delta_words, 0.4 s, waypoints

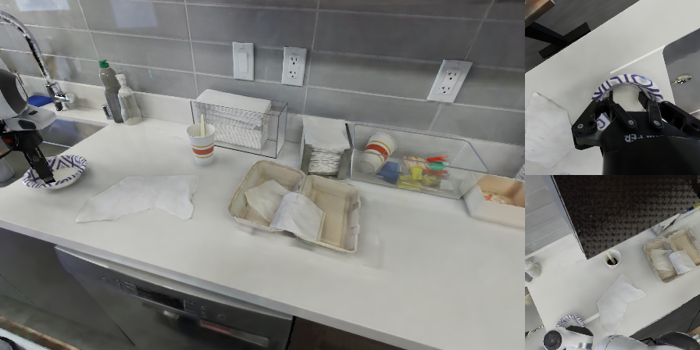R -597 476 562, 0 100 -1, -72 1 70, 62. Camera 667, 2 62 78, 100 -3 0

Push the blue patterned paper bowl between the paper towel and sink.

R left 31 up 2 near 34 tipaway 1 cw 1 open 1
